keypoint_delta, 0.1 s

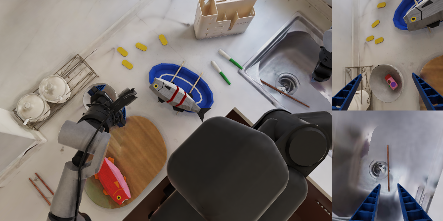R 572 973 341, 18 98 -10, -50 0 -86, 34. L -186 907 236, 9 78 62, 60 46 -66, 99. Camera 1240, 0 98 21, 100 0 0

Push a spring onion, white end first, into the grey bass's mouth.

R500500500503500504498500496 L511499481463519464538507502
